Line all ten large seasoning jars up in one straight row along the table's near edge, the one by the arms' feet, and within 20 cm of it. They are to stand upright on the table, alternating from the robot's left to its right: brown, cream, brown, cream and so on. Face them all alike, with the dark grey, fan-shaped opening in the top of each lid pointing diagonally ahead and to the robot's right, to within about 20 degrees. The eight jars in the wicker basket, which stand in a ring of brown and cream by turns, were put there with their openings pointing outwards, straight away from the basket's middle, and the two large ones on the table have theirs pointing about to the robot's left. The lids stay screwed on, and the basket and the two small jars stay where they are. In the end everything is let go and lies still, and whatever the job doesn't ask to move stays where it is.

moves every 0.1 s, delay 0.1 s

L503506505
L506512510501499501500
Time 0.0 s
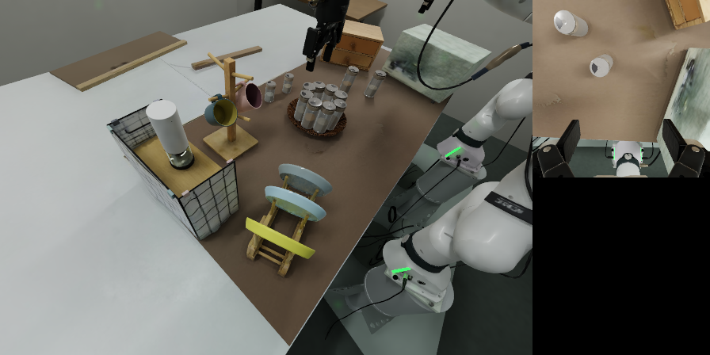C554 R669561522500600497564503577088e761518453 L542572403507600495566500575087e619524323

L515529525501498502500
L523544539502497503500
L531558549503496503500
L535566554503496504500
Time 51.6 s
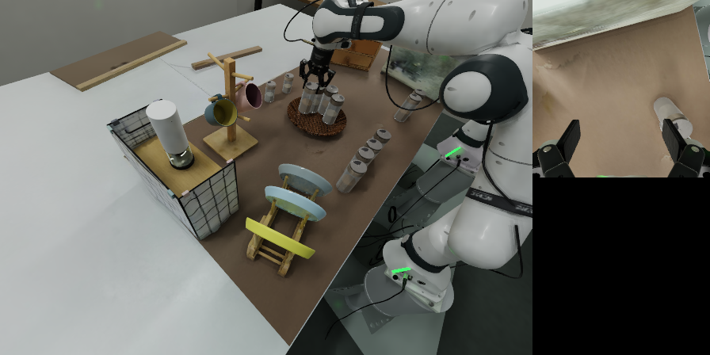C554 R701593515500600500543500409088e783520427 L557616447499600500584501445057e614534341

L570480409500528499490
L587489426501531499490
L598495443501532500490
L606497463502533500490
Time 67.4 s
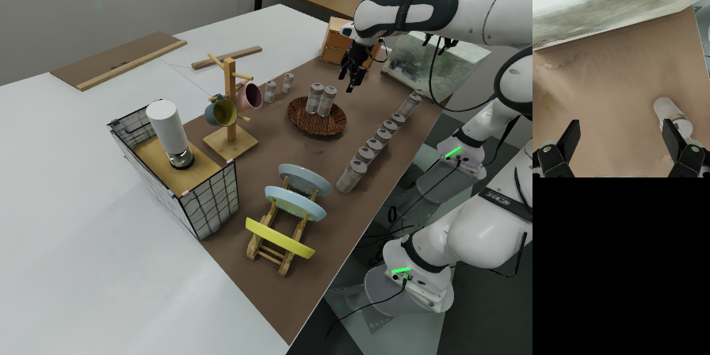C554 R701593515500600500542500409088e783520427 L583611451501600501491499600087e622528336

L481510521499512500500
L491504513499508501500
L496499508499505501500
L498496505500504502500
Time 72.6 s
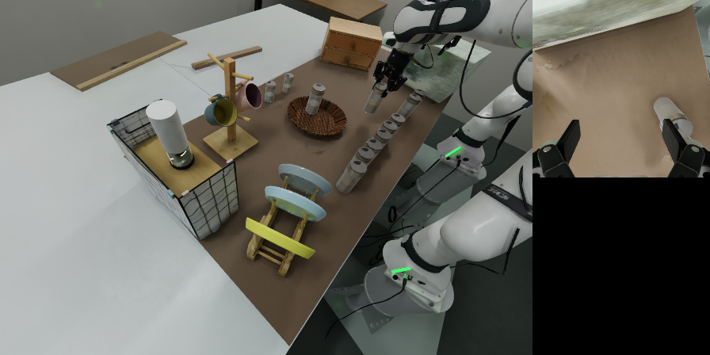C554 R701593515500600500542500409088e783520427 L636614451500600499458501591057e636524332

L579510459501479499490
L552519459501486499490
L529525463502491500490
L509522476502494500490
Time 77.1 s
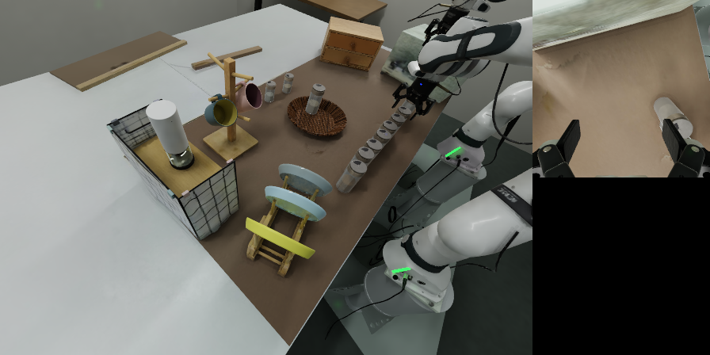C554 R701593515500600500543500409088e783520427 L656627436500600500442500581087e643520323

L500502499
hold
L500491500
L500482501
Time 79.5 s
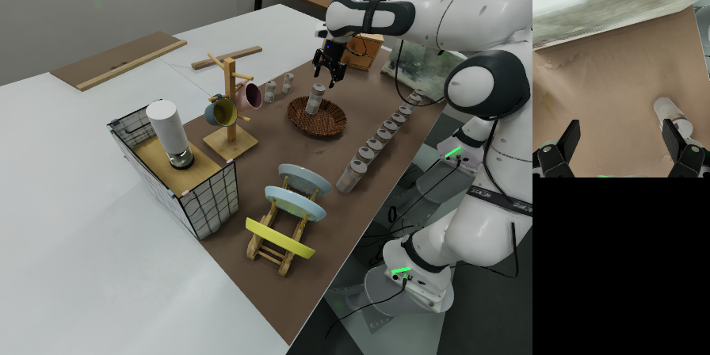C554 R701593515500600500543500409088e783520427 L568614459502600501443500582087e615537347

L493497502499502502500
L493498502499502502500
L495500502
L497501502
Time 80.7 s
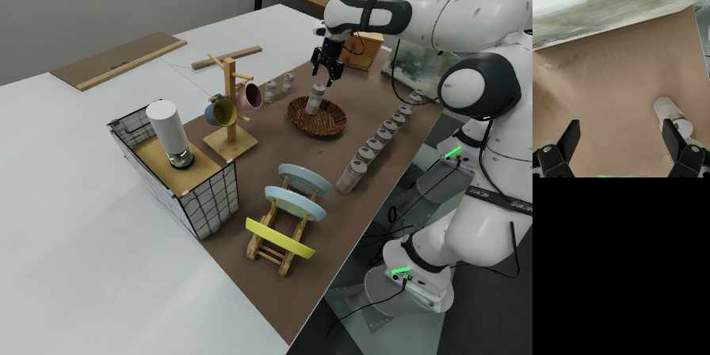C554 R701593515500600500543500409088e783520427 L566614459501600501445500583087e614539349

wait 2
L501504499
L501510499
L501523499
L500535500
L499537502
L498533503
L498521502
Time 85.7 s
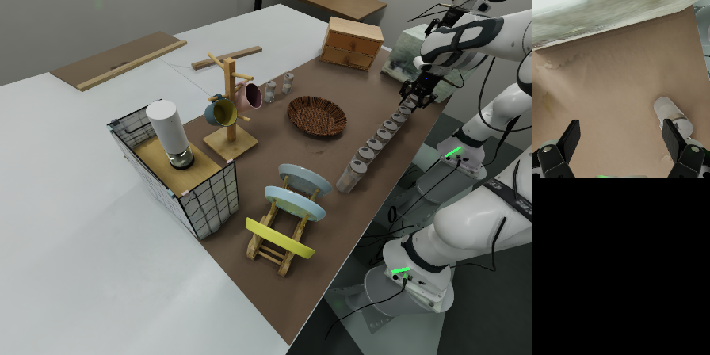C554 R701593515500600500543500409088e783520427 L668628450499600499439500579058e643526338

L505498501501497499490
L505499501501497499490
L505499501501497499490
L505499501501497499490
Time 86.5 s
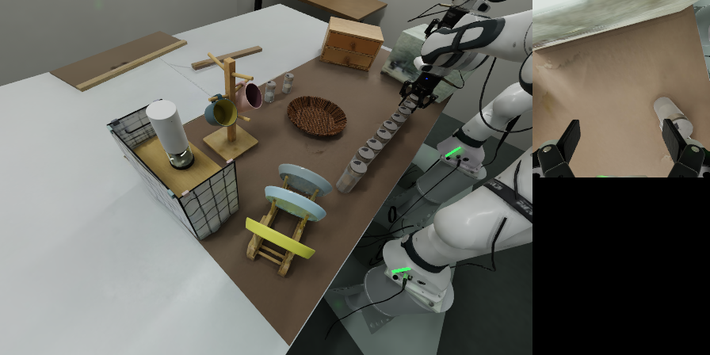C554 R701593515500600500543500409088e783520427 L668628450499600500438499579058e643526337

L505499501
L505499501
L504499501
L503499502
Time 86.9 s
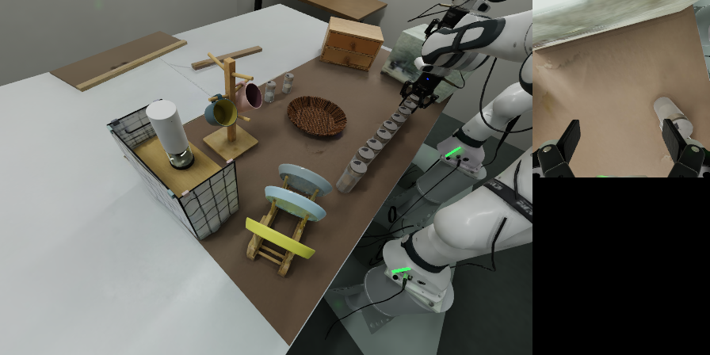C554 R701593515500600500543500409088e783520427 L669628449499600500437499577058e643526337

L501499502
L500499502
L500499502
L500499502
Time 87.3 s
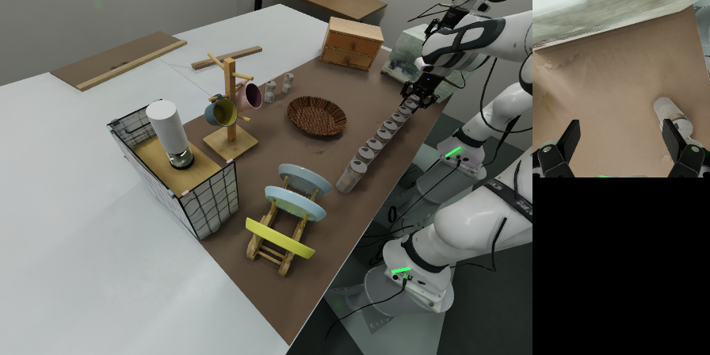C554 R701593515500600500543500409088e783520427 L669628449500600500436500577058e643526337

L500499502
L500499502
L500499502
L500499502
L500499502
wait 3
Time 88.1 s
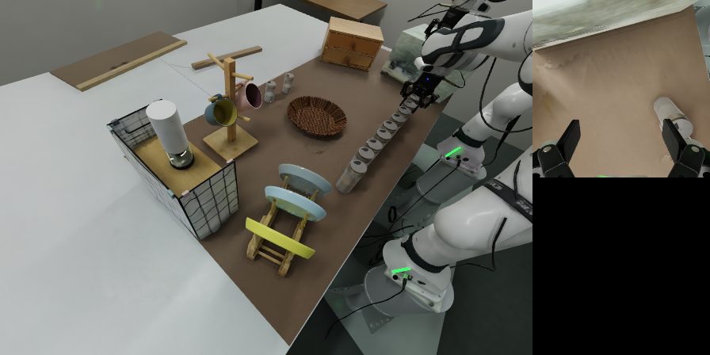C554 R701593515500600500543500409088e783520427 L669628450500600501436500577058e643526337

hold
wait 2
L500500499500501500530
L500500499500501500530
L500500499500501500530
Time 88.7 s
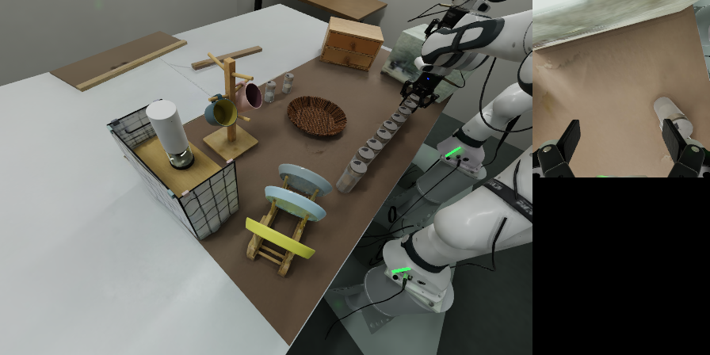C554 R701593515500600500543500409088e783520427 L669628450500600501437500577064e643526337

L500500499500500500523
L499502497499500500511
L499502497
L499502497
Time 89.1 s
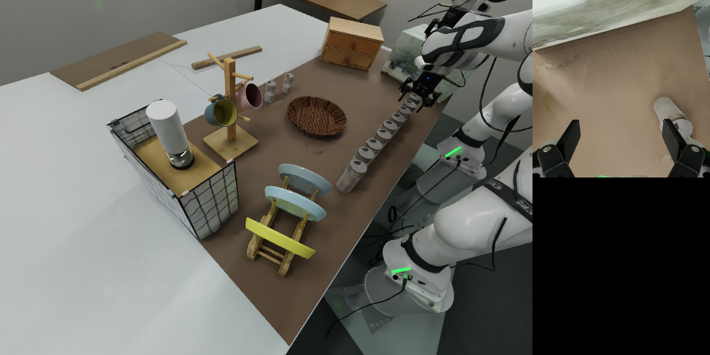C554 R701593515500600500543500409088e783520427 L669627451500600501437499577087e643526337

L499502497
L499502497
L499502497
L500502498
L500502499
L500492499
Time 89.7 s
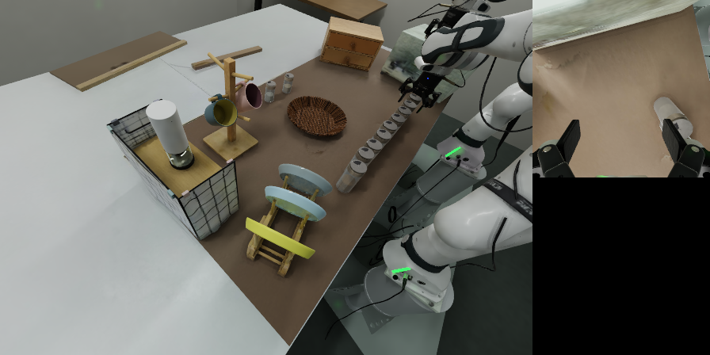C554 R701593515500600500543500409088e783520427 L669627450500600500437500577087e643526337

L500483500
L494460505
L488438510
L469431525
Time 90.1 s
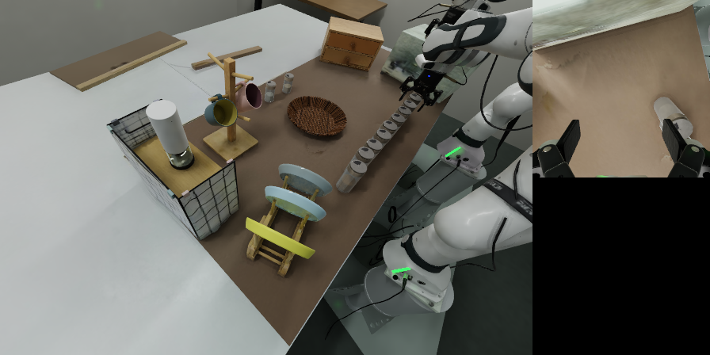C554 R701593515500600500543500409088e783520427 L668621451501600499437501578087e642526337

L452434539
L442447548
L438461554
L452477549
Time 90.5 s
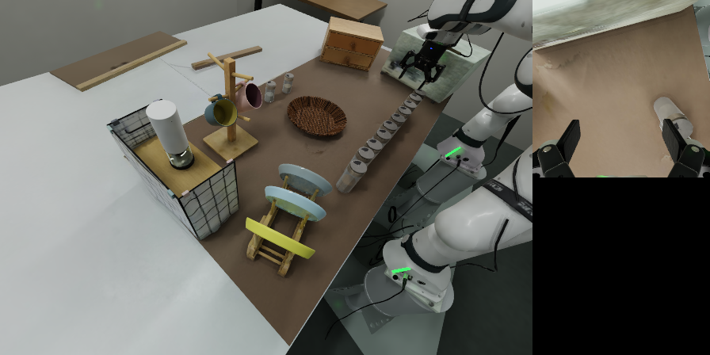C554 R701593515500600500543500409088e783520427 L652601460501600501437500577087e639527340

L466487542
L482495530
L492497521
L496497513
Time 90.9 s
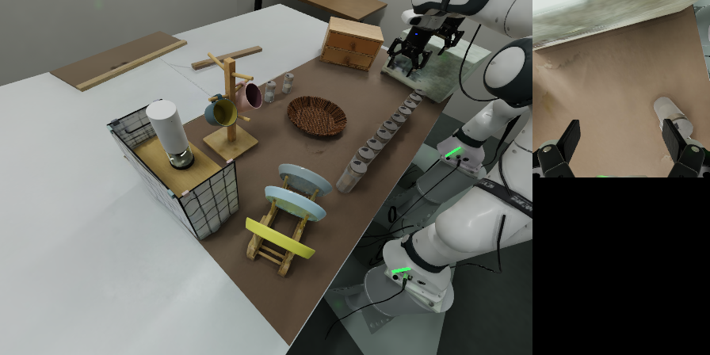C554 R701593515500600500543500409088e783520427 L644599468503600500437502577087e636532347

L497496509501501503500
L498496507501501503500
L498497506501500503500
L498498505
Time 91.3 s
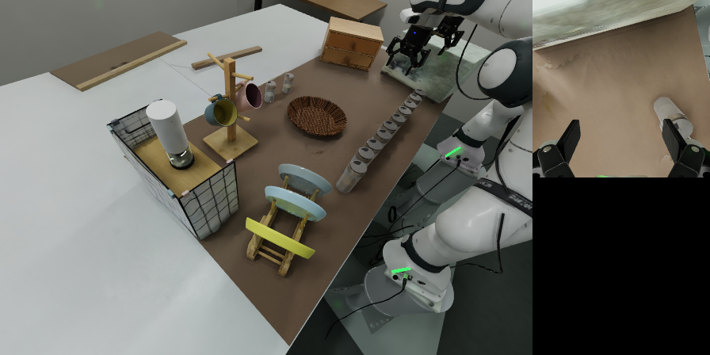C554 R701593515500600500543500409088e783520427 L644598469502600500437501578087e636533349

L499500504
L498501502
L498501501
hold
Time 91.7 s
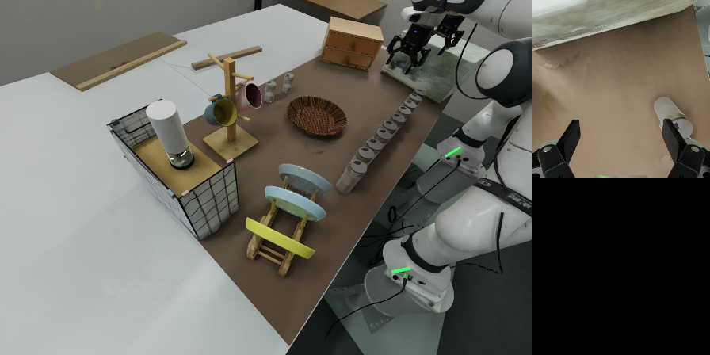C554 R701593515500600500543500409088e783520427 L644598471501600501438500578087e636534350

hold
hold
hold
hold
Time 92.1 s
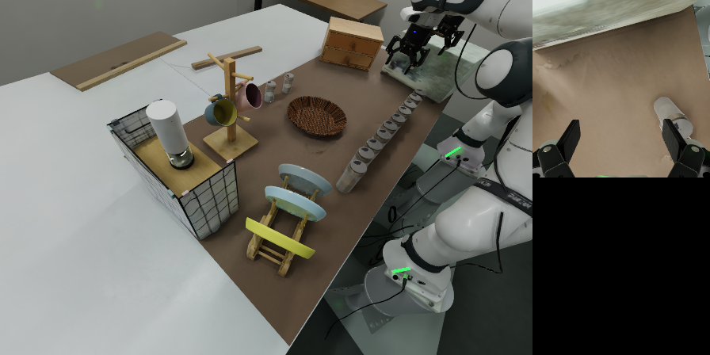C554 R701593515500600500543500409088e783520427 L643598471501600501437500578087e636534350

hold
hold
hold
hold
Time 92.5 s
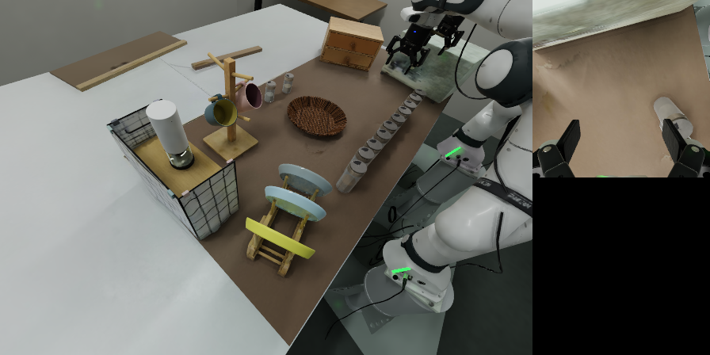C554 R701593515500600500543500409088e783520427 L644598471501600501437500577087e636534350

hold
hold
hold
hold
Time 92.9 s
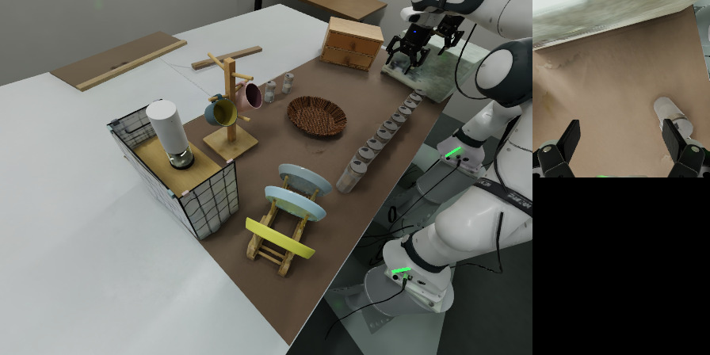C554 R701593515500600500543500409088e783520427 L644598471501600501437500577087e636534350

hold
hold
hold
hold
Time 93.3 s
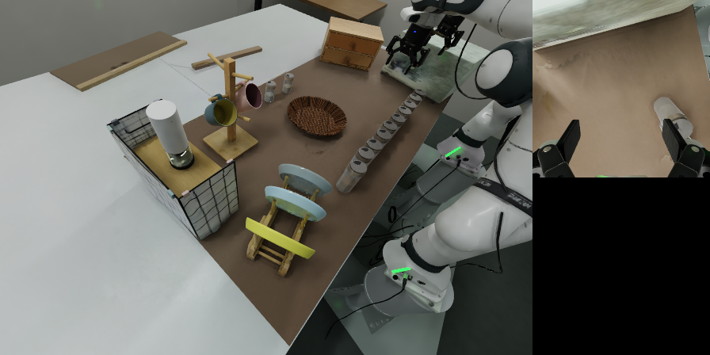C554 R701593515500600500543500409088e783520427 L644598471501600501437500577087e636534350

hold
hold
hold
hold
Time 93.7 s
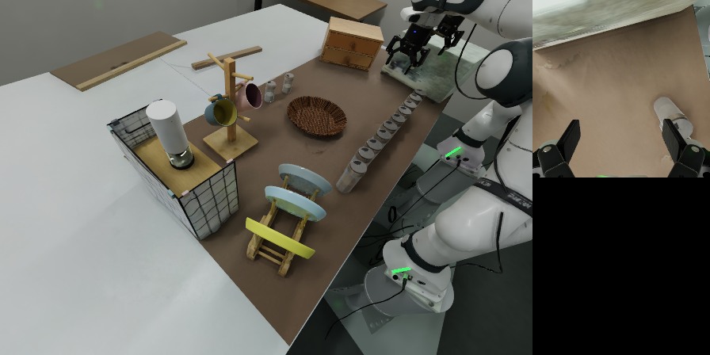C554 R701593515500600500543500409088e783520427 L644598471501600501437500577087e636534350

done
